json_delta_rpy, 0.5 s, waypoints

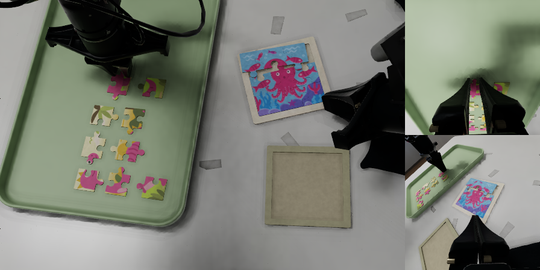R 311 -55 34, 34 74 -58, 69 -62 -38, 0. L 373 235 17, -3 1 -100, -10 -99 -1, 15. Camera 1 0 709, 36 15 -92, 6 -99 -14

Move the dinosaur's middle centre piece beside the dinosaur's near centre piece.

{"right": {"position": {"x": 0.0, "y": 0.1, "z": 0.0}, "rotation": {"roll": 0.0, "pitch": 0.1, "yaw": 0.0}}, "left": {"position": {"x": -35.7, "y": -13.4, "z": 40.8}, "rotation": {"roll": 0.2, "pitch": -0.8, "yaw": 41.9}}}
